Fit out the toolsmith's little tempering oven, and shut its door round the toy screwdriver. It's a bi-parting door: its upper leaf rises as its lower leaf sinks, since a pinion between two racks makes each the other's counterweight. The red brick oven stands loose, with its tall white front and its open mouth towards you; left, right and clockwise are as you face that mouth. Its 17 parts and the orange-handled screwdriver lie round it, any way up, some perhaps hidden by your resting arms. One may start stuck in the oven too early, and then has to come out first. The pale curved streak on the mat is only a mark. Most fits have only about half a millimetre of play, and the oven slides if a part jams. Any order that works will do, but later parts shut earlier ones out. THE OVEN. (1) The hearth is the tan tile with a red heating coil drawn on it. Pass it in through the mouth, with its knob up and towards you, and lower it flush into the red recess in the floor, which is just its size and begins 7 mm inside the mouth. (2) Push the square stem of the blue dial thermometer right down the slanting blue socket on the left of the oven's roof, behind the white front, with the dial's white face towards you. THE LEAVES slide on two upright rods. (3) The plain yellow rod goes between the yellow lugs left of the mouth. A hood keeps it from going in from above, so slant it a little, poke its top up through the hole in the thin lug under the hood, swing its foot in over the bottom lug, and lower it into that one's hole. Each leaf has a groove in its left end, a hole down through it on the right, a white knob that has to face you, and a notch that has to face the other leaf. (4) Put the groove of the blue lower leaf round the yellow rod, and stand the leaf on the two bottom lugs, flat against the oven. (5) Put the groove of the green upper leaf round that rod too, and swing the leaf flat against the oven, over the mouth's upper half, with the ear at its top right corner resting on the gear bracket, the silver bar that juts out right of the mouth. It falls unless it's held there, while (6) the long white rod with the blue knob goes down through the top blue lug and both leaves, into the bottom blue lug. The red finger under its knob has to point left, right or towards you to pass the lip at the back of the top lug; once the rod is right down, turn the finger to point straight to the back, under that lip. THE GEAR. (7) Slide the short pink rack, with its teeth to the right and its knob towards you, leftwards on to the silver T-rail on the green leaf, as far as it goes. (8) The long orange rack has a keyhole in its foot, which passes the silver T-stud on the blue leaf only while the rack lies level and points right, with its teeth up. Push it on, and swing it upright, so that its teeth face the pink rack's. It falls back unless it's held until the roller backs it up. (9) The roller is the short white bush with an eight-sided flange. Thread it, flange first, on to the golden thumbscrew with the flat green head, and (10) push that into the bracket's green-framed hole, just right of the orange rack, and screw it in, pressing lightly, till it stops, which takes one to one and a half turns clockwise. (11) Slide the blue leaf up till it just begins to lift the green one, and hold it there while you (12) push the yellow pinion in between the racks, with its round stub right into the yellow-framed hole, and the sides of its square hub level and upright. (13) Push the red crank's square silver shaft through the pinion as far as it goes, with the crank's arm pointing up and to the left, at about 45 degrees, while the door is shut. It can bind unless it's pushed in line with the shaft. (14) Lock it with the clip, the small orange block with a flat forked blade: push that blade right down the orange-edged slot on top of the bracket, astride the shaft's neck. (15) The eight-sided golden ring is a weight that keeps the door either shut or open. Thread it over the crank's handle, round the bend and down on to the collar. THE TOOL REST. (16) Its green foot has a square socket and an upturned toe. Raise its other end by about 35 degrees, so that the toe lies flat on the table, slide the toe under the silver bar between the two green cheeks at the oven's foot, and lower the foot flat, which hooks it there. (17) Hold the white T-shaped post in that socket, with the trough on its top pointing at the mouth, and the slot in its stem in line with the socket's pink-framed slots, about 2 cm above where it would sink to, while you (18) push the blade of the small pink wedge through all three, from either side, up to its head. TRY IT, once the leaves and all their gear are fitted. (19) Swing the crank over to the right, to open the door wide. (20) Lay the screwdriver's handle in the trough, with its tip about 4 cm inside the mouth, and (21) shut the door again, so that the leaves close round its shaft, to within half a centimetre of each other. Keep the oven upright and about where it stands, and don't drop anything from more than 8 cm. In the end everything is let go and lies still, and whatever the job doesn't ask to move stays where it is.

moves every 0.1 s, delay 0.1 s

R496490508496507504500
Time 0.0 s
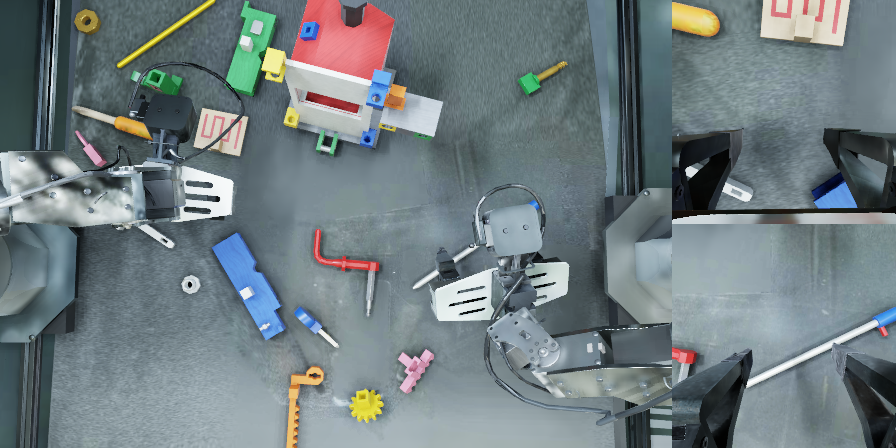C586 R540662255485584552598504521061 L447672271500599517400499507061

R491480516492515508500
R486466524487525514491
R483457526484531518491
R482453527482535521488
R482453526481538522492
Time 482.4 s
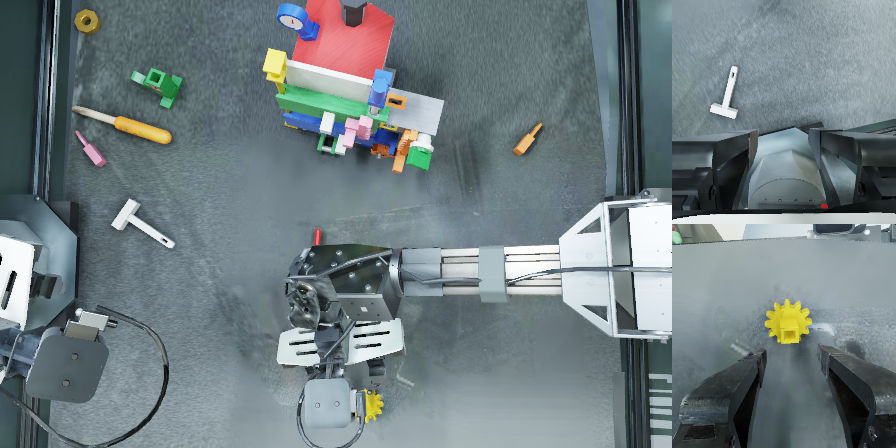C586 R506668206526569432403520484039 L426628234501600500524500597037

R502505494
R502505495
R501503497
R501503497
R501503497
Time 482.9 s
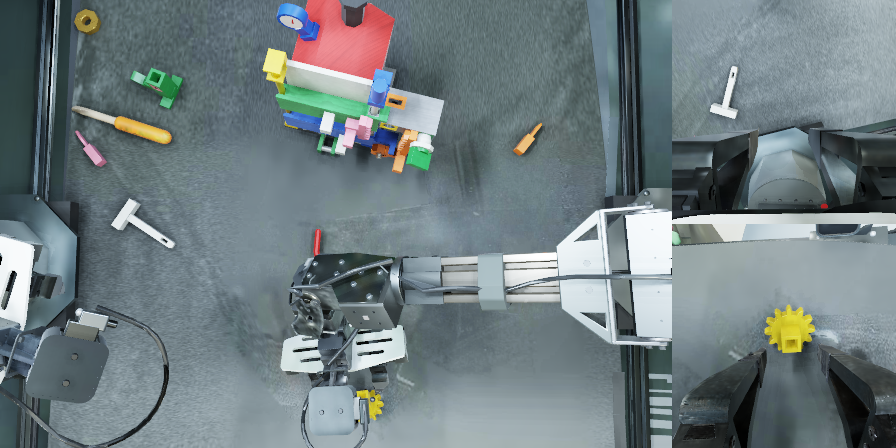C586 R507670204526569432403520484039 L426628234501600500524500597037

R502504496
R502504496
R502504496
R501504496
R501504497
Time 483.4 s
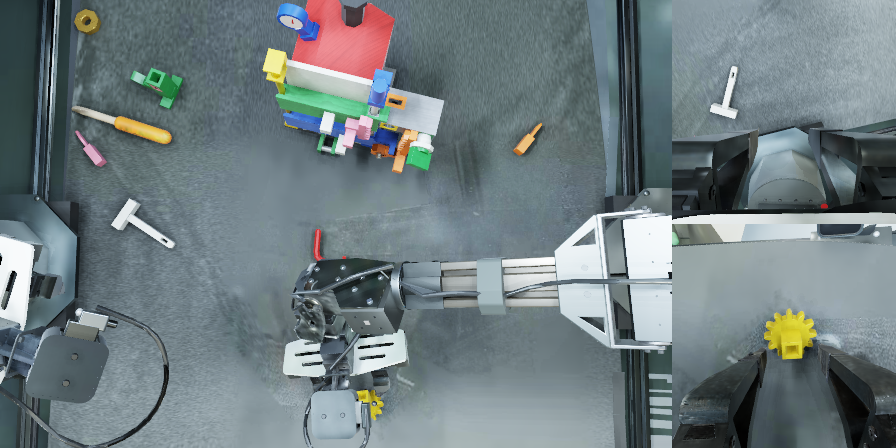C586 R508672202526569432403520484039 L426628234501600500524500597037

R501503497
R502504497
R502504496
R502503497
R501502498
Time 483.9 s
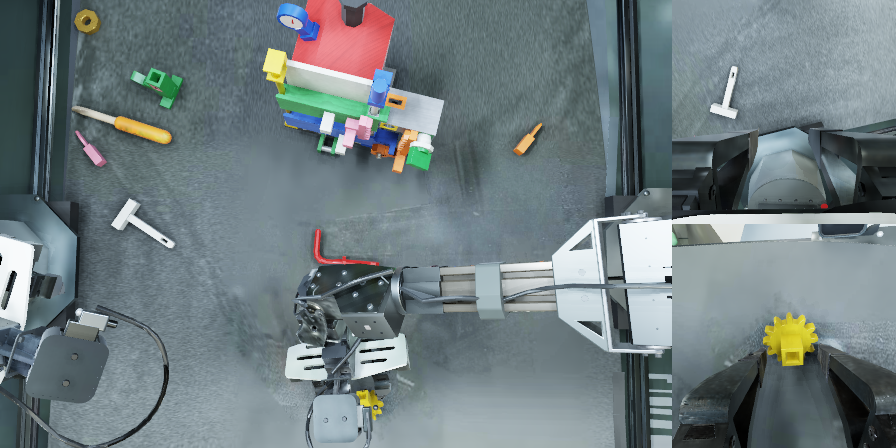C586 R508673201526569432403520484039 L426628234501600500524500597037

hold
hold
hold
hold
R500500500500499500460
R501500500500500500460
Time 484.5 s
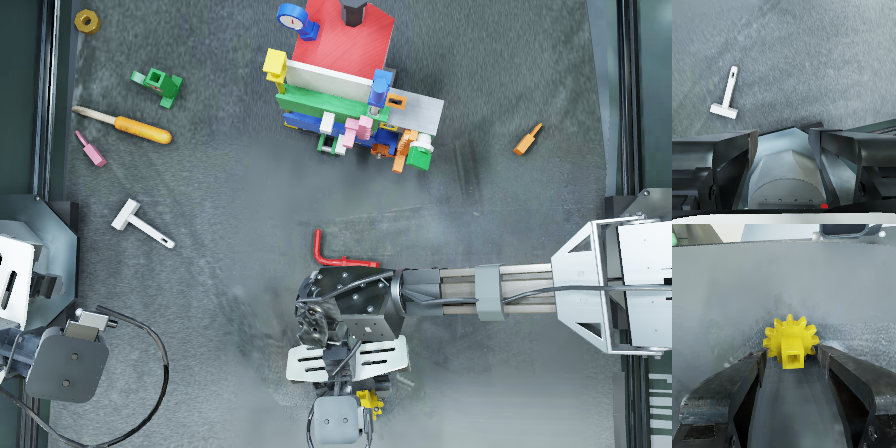C586 R508674200526569432404520484033 L426628234501600500524500597037

R500500501500500500474
R500499500500500500486
R500500500501500500486
R499499500501500500486
hold
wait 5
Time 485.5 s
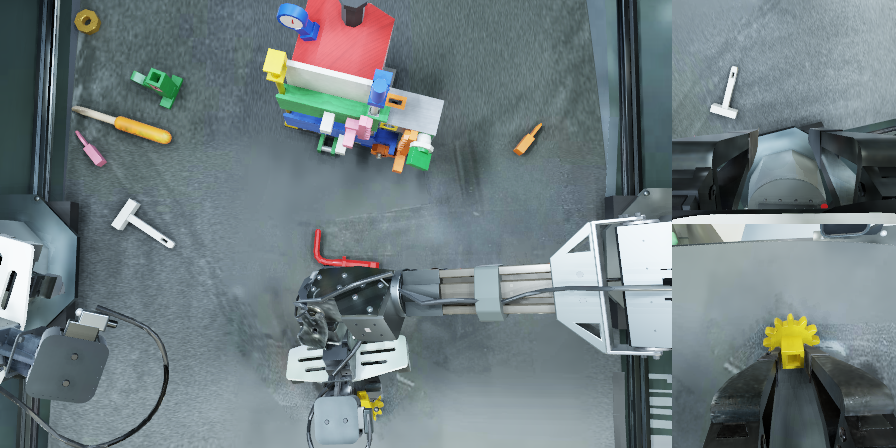C586 R509674200526569433404521483015 L426628234501600500524500597037

hold
hold
hold
R499489501 L510507508500499497500
R499478501 L520513514500497493500
R501464501501496501490 L534523525501493485489
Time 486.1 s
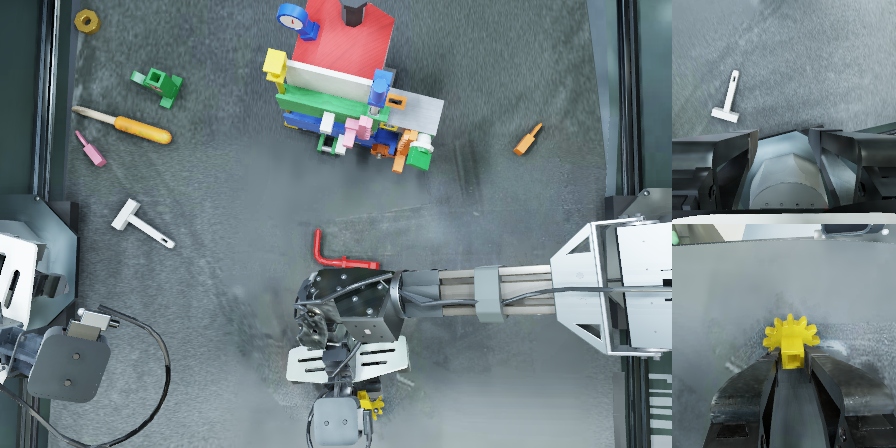C586 R509674200527569433404522483015 L428629235504600500524499597037

R501451503503493502490 L543530532501491480489
R511444514510483502490 L549534537501488473486
R521441524516474501490 L550535540501486468492
R529455536522467500490 L550536542502485464488
R532470544525464498490 L549535543502484461491
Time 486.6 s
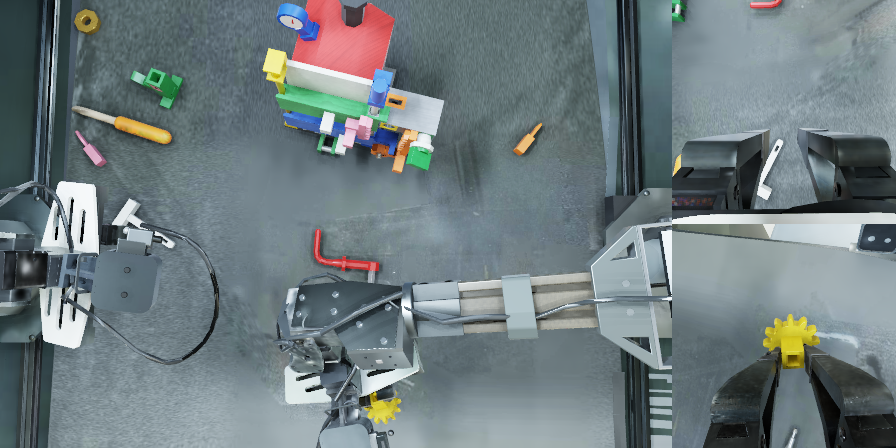C586 R514655207541578452410526466015 L447642250540592505506492599018

R529485548527462496490 L543533542502484462490
R517490532517475497490 L528524528501489473495
R514494532518476496490 L522518507497498481500
R509497523512484497490 L519514505499499484500
R505498513507491499490 L512513516503494487500
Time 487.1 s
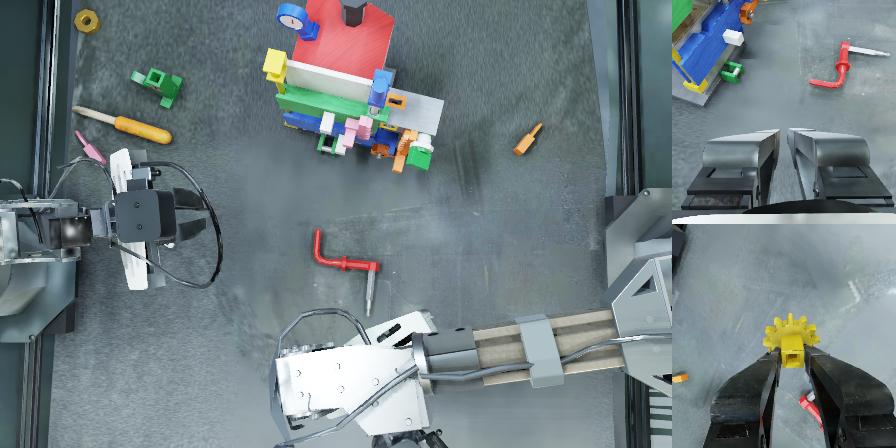C586 R523650223556583500432545442015 L462653263573566515486493599005

R503499519512485496490 L519518533503486482495
R503500517510487496490 L517516531501485483495
R505499524517479493490 L524521532501486480500
R503499517512484495490 L519515522501492484500
R498498523519480492490 L530517523501493485500
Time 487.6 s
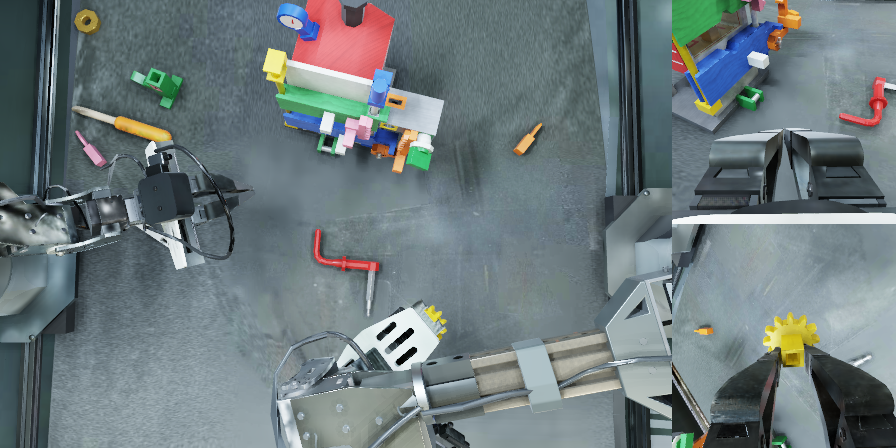C586 R524650231556578527448559438015 L471661272584547527472494596000

R493496529525475490490 L543517526501494484500
R484492534532471488490 L547514524501495486500
R476488533535471487490 L542510521501496489500
R468485537537473487490 L533505516500497493500
R463482542539474488490 L526503512500498496500
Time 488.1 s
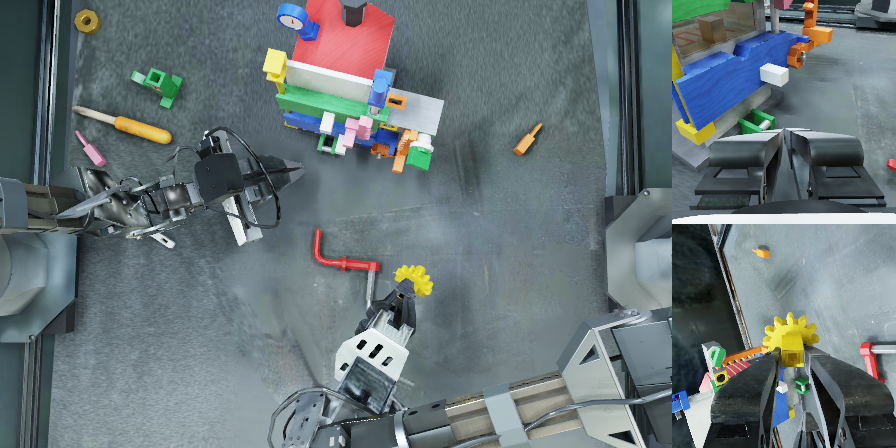C586 R518647243546549574480587455015 L487669281588532534465498594000

R468481553536479491490 L515498508500499497500
R475483562533482492490 L507496505
R489489561523488493490 L502495503
R499494557516494495490 L501495503
R505495542508497497490 L501494503
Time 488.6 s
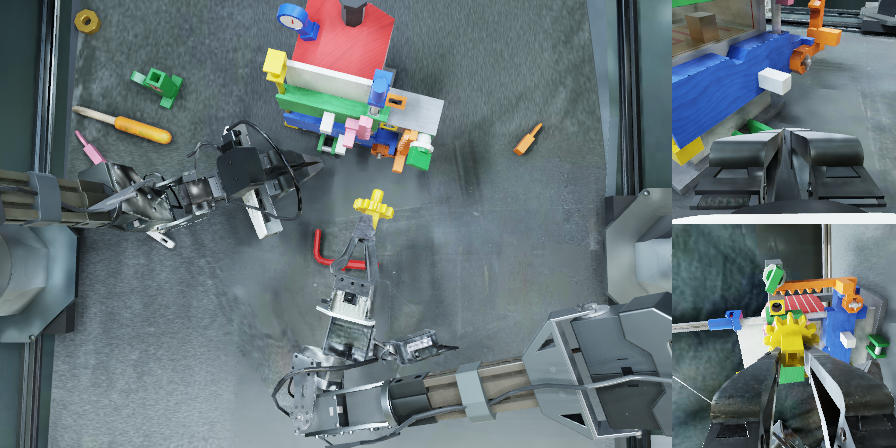C586 R507642264525504597497600496015 L491671284589531534464499593000

R505493531504498499490 L501494503
R503493518 L501494502
R502494510 L501494502
R502494506 L502493502
R501493505 L501494502
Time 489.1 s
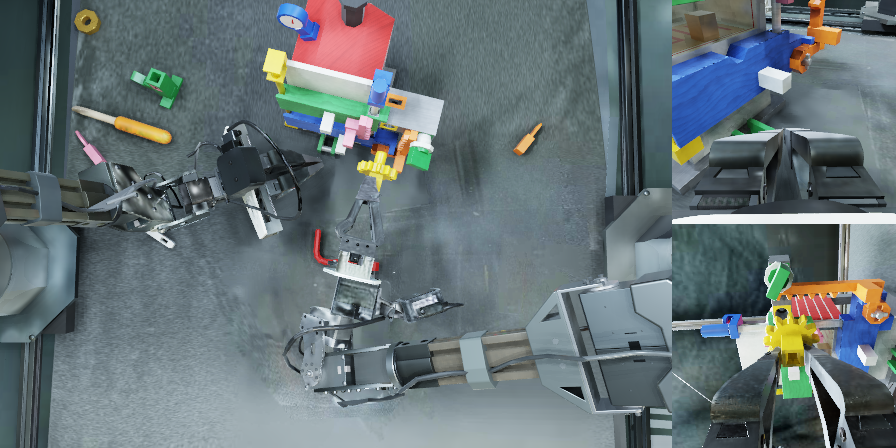C586 R508642273522499597498600501015 L491671284589531534464499593000

R501494505 L501494502
R501494505 L501493502
R502494505 L501494502
R502494505 L501494502
R501494504 L501493502
R501494504 L501494502
R501494505 L501494502
R501495505 L501493502
R501495505 L501493502
R501494505 L501493502
R501495505 L501494502
R501495504 L501494502
R501495504 L501494502
R501495505 L501494502
R501494504 L501494502
R502494504 L501495502
R501494505 L501495501
R501494504 L501496501
R501495504 L501497500
R501495505 L501497500
R501495505 L501497500
R501494505 L506498502
R501495504 L512500504
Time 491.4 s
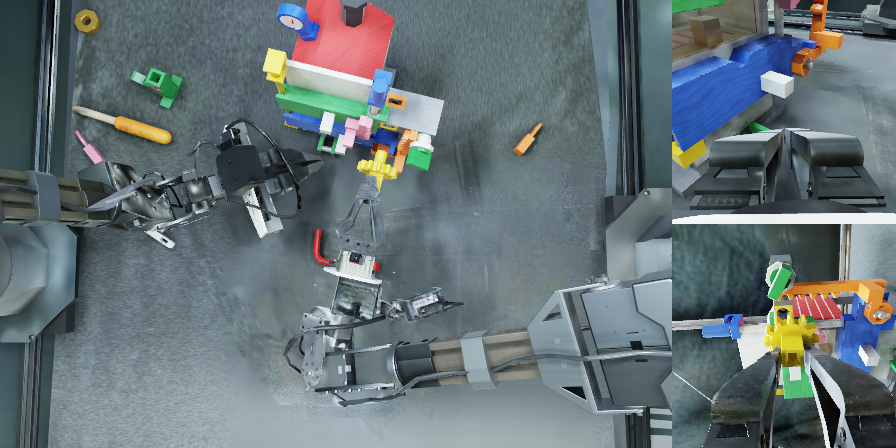C586 R508642273522499598498600501015 L492670284589530535464499593000

R501496504 L512502504
R501496504 L511507505
R501496504 L512509505
R501496504 L511508504
R501496504 L511508504
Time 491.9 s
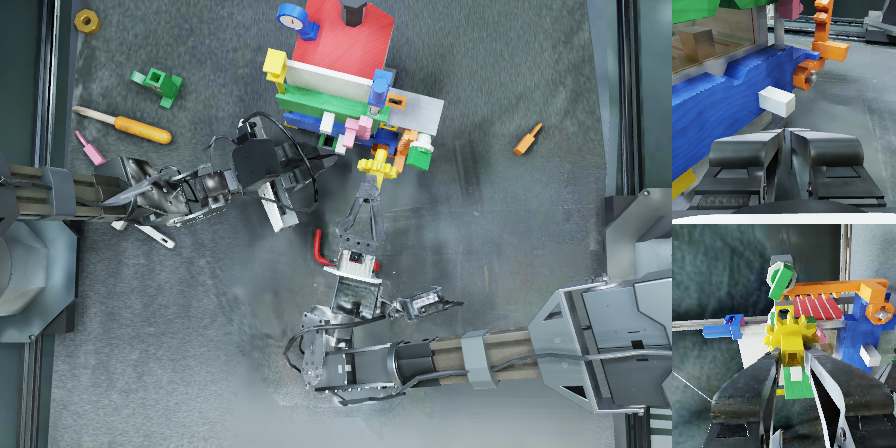C586 R508642273522499597498600501015 L497670286589528535463500593000

R501496503 L511508504
R501496504 L510507504
R501496503 L506500502
R501496504 L503492501
R501496504 L501485500
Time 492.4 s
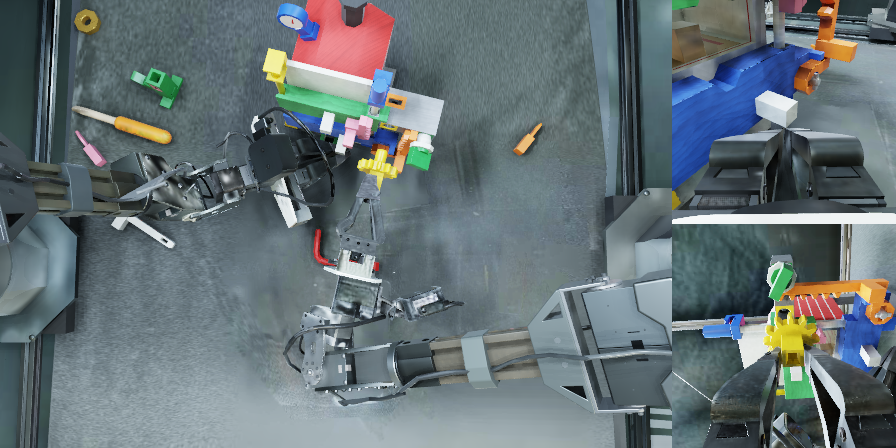C586 R508642273522499597498600501015 L501671288589529535463500593000

R501496504 L501479500
R501497503 L500480499
R501498501 L501476500
R500498501 L502475501502500497500
R500498501 L503473502503500496500
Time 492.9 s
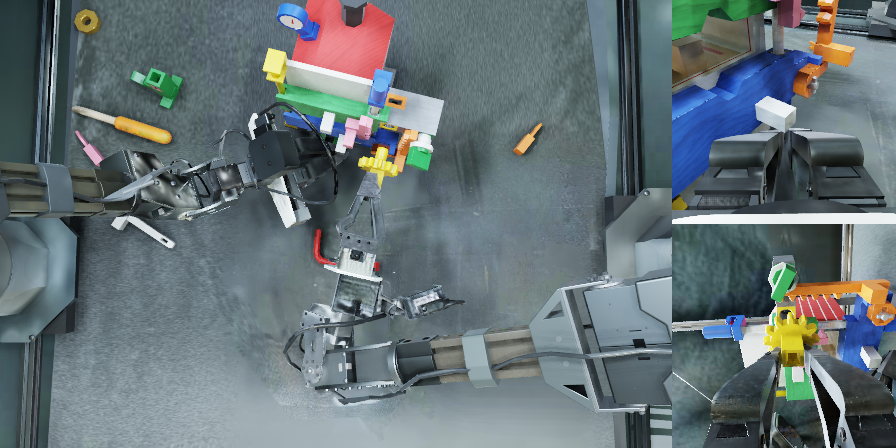C586 R508641274522499597498600502015 L500669287588534534464500593000

R501498502 L504473502503500495500
R501498501 L505475502503500494500
R501498501 L505477501503500494500
R500498501 L505478501503500495500
R500498501 L505478501502500495500
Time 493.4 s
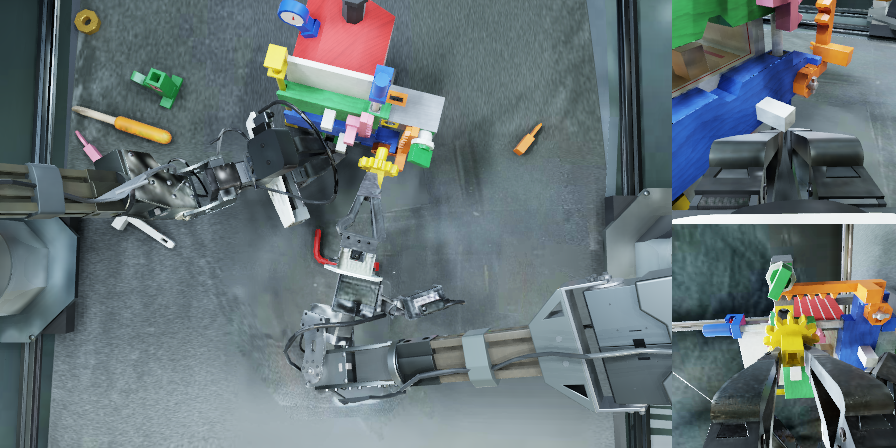C586 R508641274522499597498600502015 L500668287587534534463500593000

R500498501 L505478502502500494500
L505479502502500494500
L506479501502500494500
R500498501 L505479502503500494500
R501498501 L505478502503500494500
L505479502502500494500
L505478502502500494500
L505479502502500494500
L505479502503500494500
L506478502503500494500
L505477501502500494500
L505477502502500494500
L506475502503500494500
L506476501503500494500
L506475502502500494500
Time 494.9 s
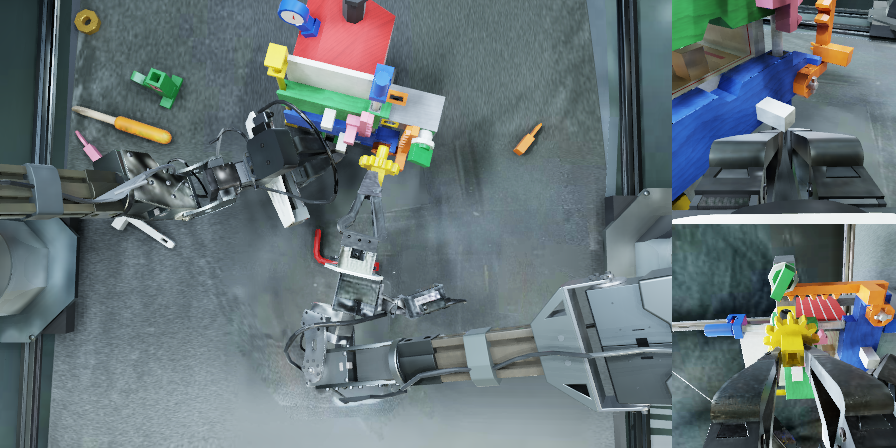C586 R508641274522499597499600502015 L500668287587534535463500593000

L505475502502500495500
L505475502502500494500
L506475502503500494500
L506476501503500494500
L506474501503500494500
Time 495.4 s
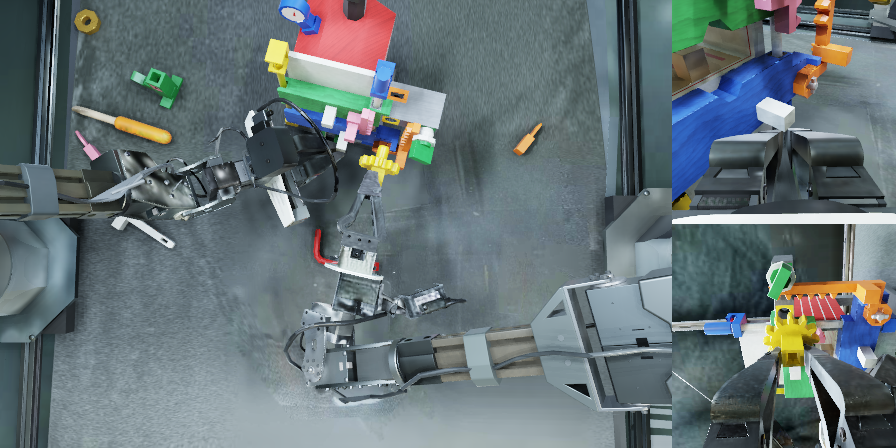C586 R508641274522499597499600502015 L499667288587535535463500593000

L505475501503501494500
L505476502503501494500
L505477501503501495500
L506478501502500495500
L506477501502500494500
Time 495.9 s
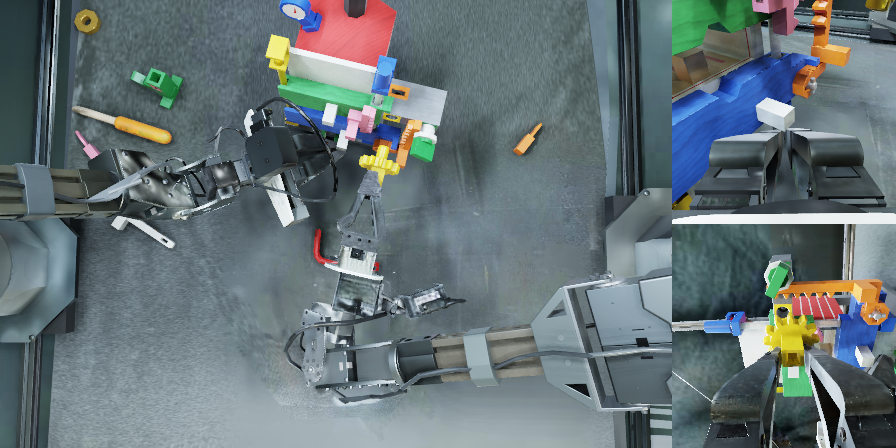C586 R508641274522499597499600502015 L499666288587535535463500593000

L506477501503501494500
L506477501503500494500
L506477501503500494500
L507477501503500494500
L507477501503501494500
L506477502503501494500
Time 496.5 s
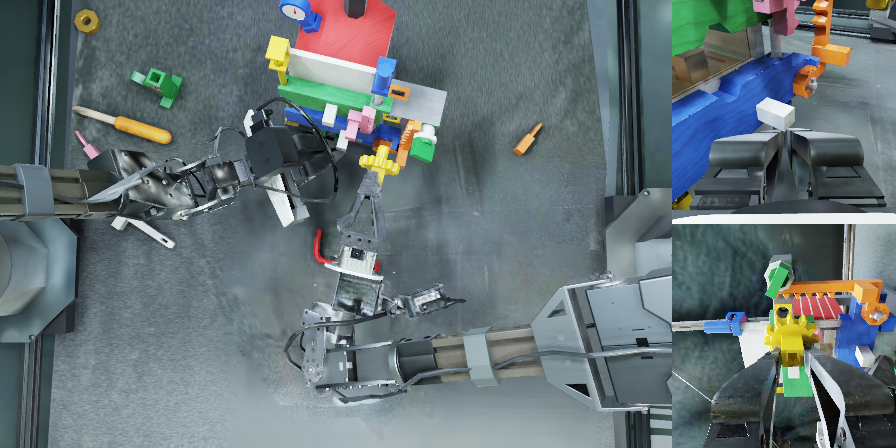C586 R508641274522499597499600502015 L499666288587535535463500593000

L506476501502500494500
L506476501502500494500
L506475502502500494500
L506475502503500494500
L506477501502500494500
L506477501503501494500
L506477501503501494500
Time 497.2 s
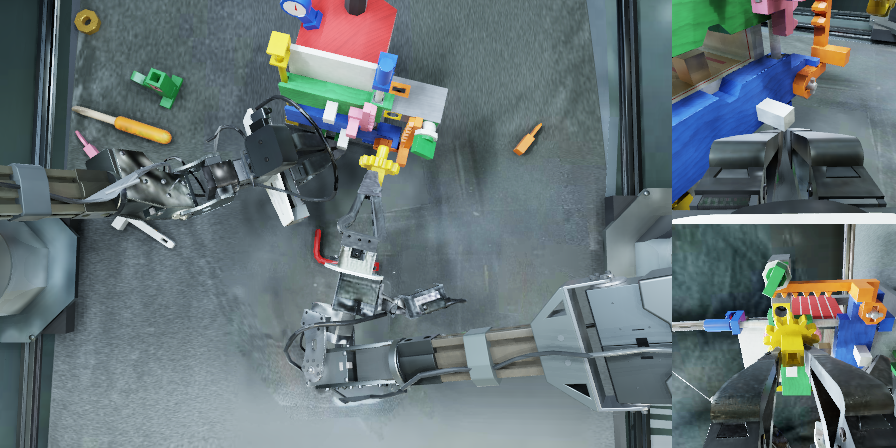C586 R508641274522499597499600502015 L499665288587535535462500593000

L506478501503501494500
L506477501502501494500
L506477500502501494500
L506477500503501494500
L506477501503500494500
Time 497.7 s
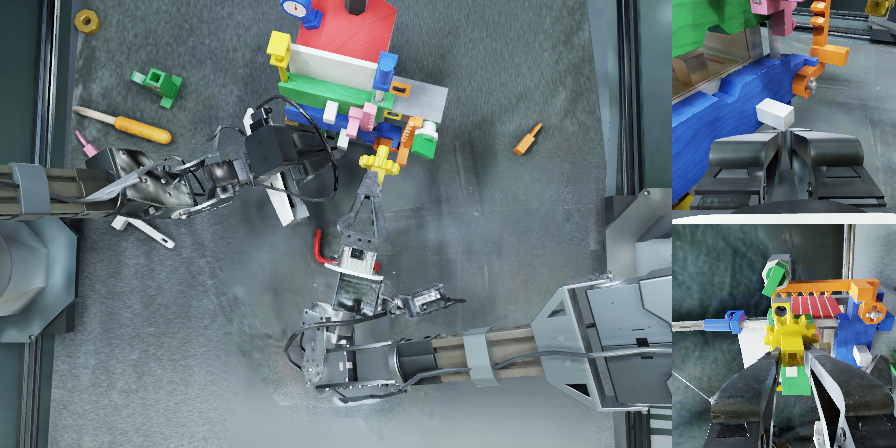C586 R508641274522499597499600502015 L499665288587535535463500593000

L506478500502500494500
L506478501502500494500
L506477501503501494500
L506477501503501494500
L506477501503500494500
L506476500503501494500
L506477501502500494500
L506477501503500494500
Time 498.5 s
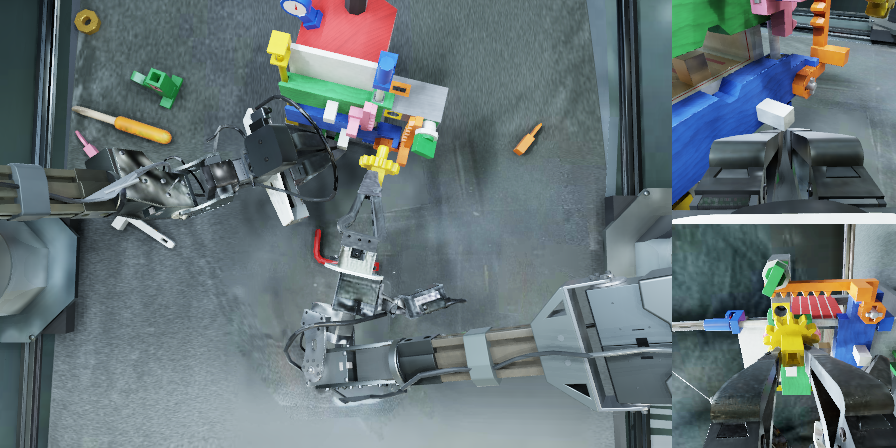C586 R508641274522499597499600502015 L499665288587535535463500593000

L506478501503500494500
L506478501503501494500
L506478501503501494500
L506478501502501494500
L506478501502500494500
L506477500503500494500
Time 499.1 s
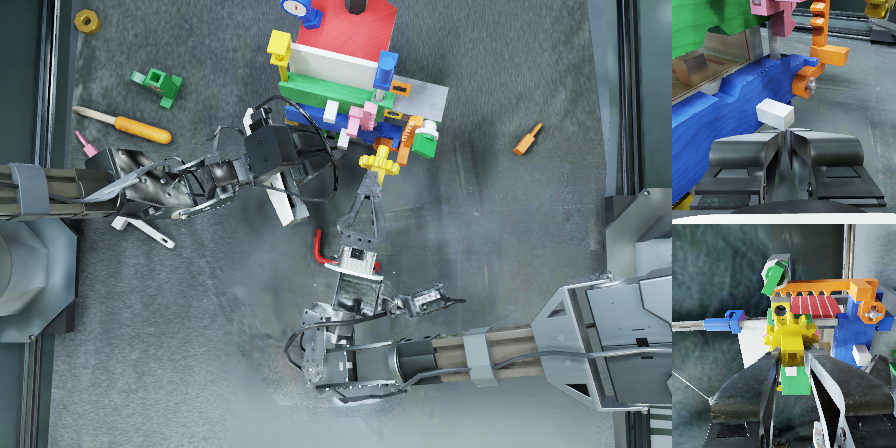C586 R508641274522499597499600502015 L499665288587535535463499593000

L506477501503500494500
L505478501503501494500
L506477501503501494500
L506477501503501494500
L506477501502500494500
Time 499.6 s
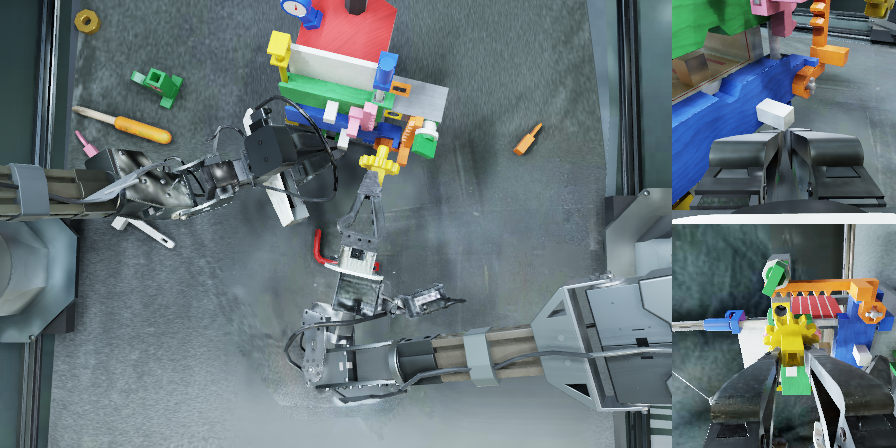C586 R508641274522499597499600502015 L499665288587535535463500593000

L506477501502500494500
L506477501502500494500
L506477501503500494500
L506478501503501494500
L506477501503501494500
L505477502503500494500
L506476501503501494500
L506476501502501494500
L506478500502501494500
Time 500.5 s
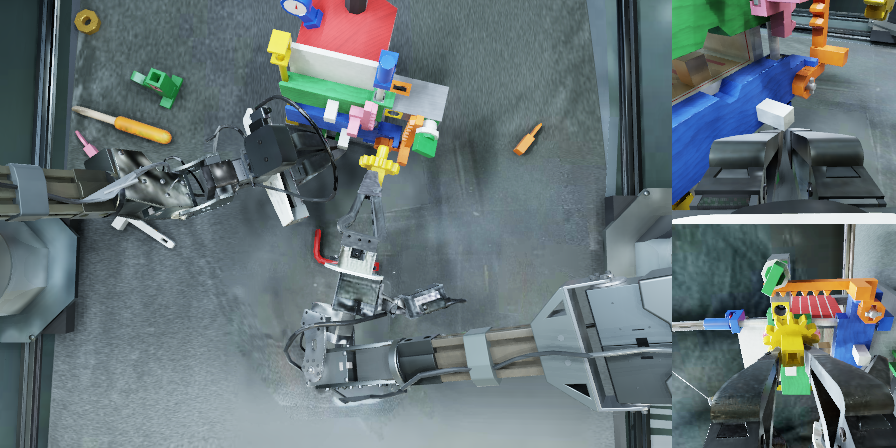C586 R508641274522499597499600502015 L499665288587535535463499593000

L506477501503500494500
L506478500503500494500
L506478500502500494500
L506478501502500494500
L506477501503501494500
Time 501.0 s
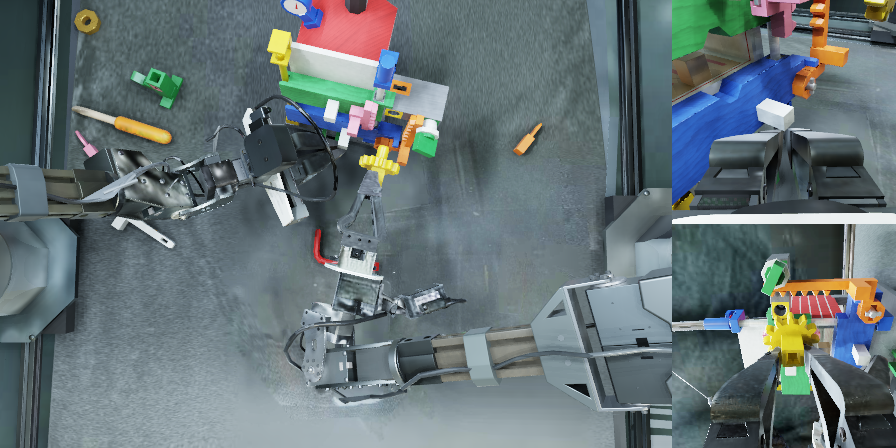C586 R508641274522499597499600502015 L499665288587535535462500593000

L506478501503501494500
L506478501503501494500
L506478501502501494500
L506478501503500494500
L506478500503500494500
L506479500502500494500
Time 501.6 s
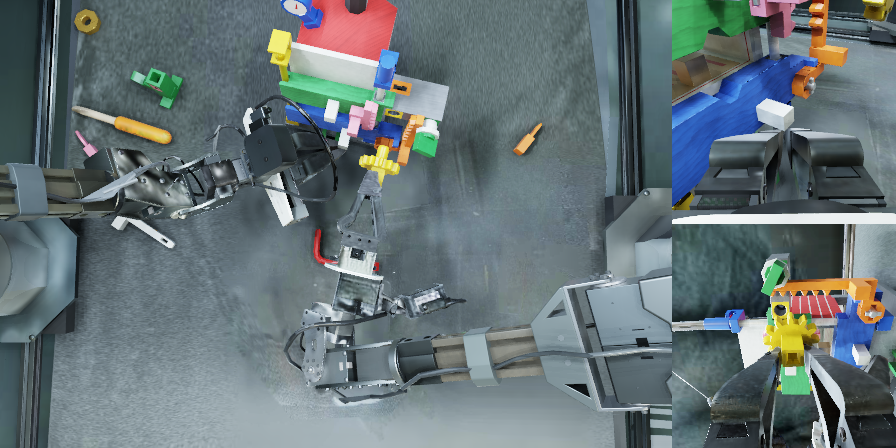C586 R508641274522499597499600502015 L499665288587535535463499593000

L506481502502500494500
L505483501503501494500
L505485501503501494500
L506487500503501495500
L505490501502500495500
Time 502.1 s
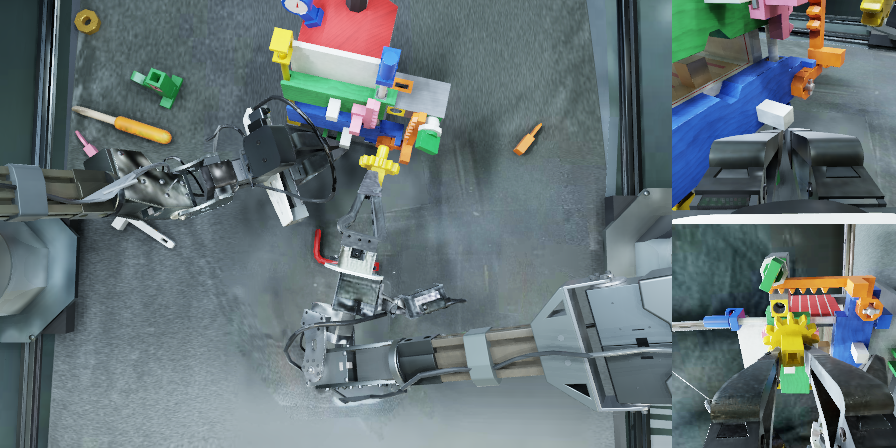C586 R508641274522499597499600502015 L499664288588533535463499593000

L505493501502500496500
L505494501501500496500
L505494501501500496500
L505492502502500496500
L504492503502500496500
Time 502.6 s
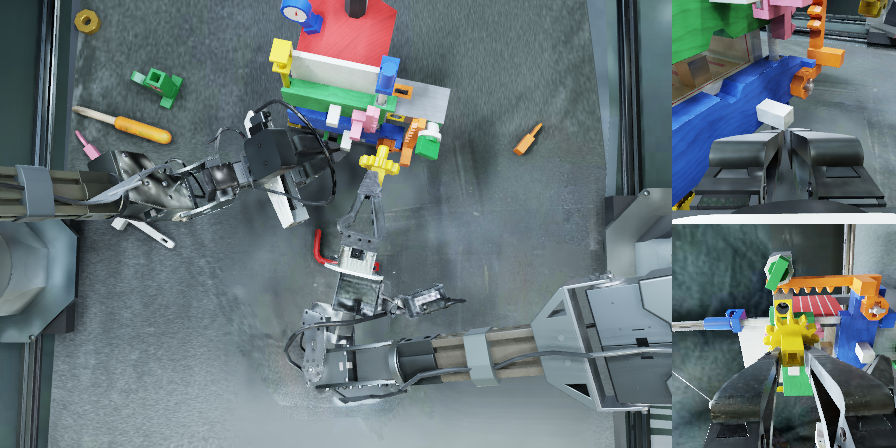C586 R508641274522499597499600502015 L500665287588533535463499593000

L505492503501500496500
L504492504501499496500
L505491504502499496500
L505490504502499495500
L504491505502499495500
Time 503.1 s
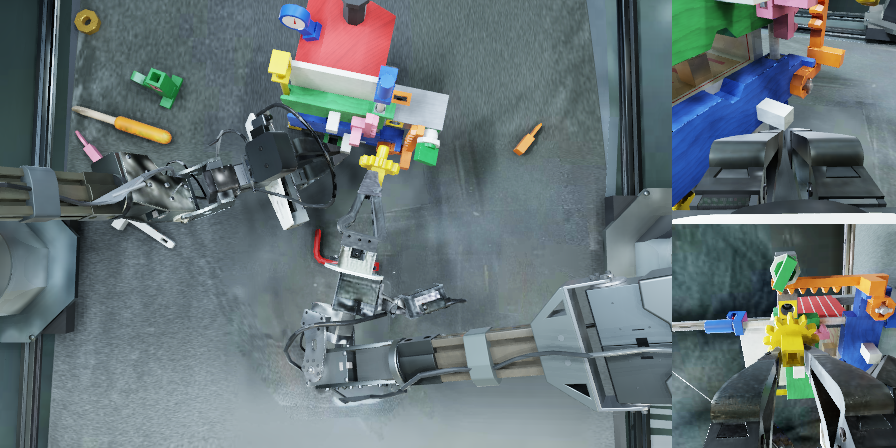C586 R508641274522499597499600502015 L500667286588533534464499593000

L505491505502499496500
L504492505501499496500
L504494504501499497500
L504494504501499497500
L504495504501499497500
